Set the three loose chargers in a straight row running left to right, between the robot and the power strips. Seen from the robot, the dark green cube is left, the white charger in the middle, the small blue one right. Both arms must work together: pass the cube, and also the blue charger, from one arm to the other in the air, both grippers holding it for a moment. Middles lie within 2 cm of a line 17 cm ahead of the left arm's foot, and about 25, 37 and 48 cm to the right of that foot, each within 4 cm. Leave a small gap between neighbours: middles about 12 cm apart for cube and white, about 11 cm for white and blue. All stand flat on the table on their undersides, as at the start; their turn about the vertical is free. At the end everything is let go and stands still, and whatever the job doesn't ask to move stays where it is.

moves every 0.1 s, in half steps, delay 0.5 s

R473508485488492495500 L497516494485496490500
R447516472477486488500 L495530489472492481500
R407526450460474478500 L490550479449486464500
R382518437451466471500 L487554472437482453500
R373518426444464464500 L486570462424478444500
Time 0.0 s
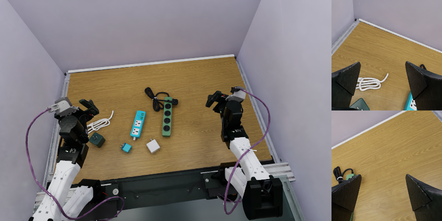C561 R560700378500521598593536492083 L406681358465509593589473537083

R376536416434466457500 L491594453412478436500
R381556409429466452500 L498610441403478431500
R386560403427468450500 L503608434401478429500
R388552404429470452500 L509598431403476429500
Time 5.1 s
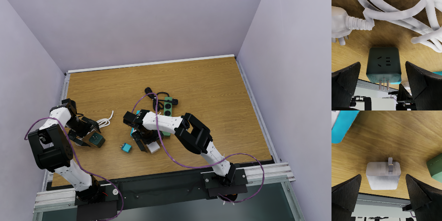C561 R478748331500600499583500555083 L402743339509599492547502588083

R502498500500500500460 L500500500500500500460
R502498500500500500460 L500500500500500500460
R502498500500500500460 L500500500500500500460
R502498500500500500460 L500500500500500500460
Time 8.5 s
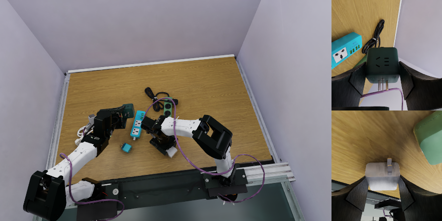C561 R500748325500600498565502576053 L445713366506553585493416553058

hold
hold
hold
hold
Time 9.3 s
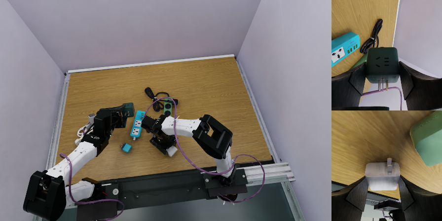C561 R500748326500600499565501576053 L446712366506552585493415552058

hold
hold
hold
hold
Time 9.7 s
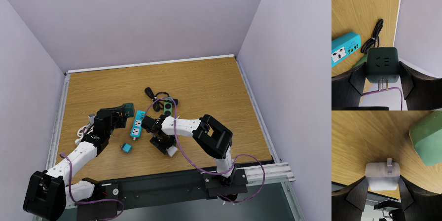C561 R500748326500600499565501576053 L445712366506552585493415553058

hold
R500502498498500500531
R500502500500500500531
R500502500500500500529
hold
R500478500
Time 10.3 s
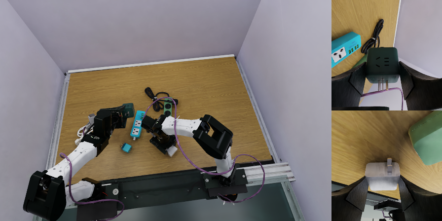C561 R500748327500600499565501576053 L445712366506553585494415553058

R500452500
R500412500 L525498509
R498380502 L548498517
R503374508504516504500 L587500531
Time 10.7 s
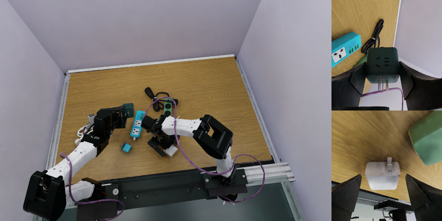C561 R500748327500600499565501576083 L445712366506553585494415553058

R515382512505530507500 L606510542
R526410523510558515500 L608512546498492498490
R530430541518580524500 L600508547500488496490
R524444557522600535500 L566504541503486494490
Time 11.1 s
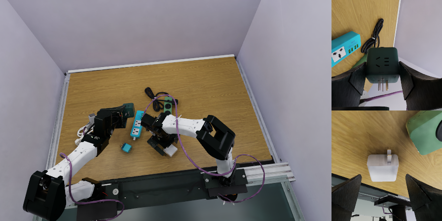C561 R499741327498600500565501576083 L447711366507552585495415552058

R521458565526610541500 L541504535502484496490
R511468570525614551500 L510508521500484496490
R502470579524614557500 L497508514500486498490
R497466584523614565500 L489510507498488498490
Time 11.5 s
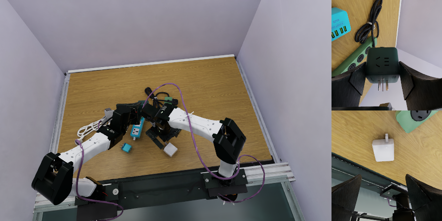C561 R500720331488599508578504563083 L469712372511553584499415553058

R492460590523614571500 L489514507498490500490
R492458592522610577500 L491514505498492500490
R492454594521608583500 L491514505496494500490
R494450596521604589500 L494514503496494500490
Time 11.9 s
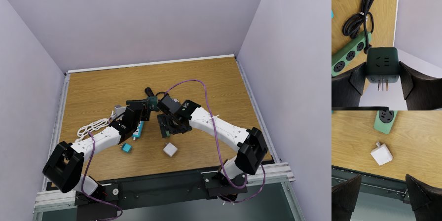C561 R505713337478594526596516525083 L476711375510552585497415552058

R496444598520602595500 L496510502
R491448600520596595500 L496506502
R490450597520590591500 L498504500
R472472594518572574500
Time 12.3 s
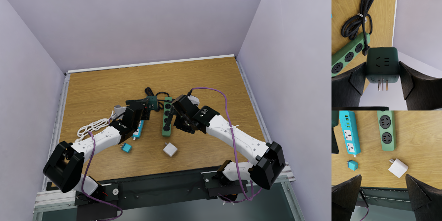C561 R508708345470582548587544479083 L475711376508551585495415552058

R460488588516556560500
R446512577514538542500
R435534565511524527500
R444532550510514517500
